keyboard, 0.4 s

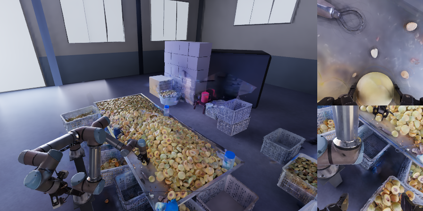R -512 900 662, 29 87 39, 93 -17 -32, 87. L -147 1279 1307, 7 99 12, -86 0 51, 64. Camera 1685, 0 41 91, 100 0 0

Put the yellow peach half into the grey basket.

L> z16
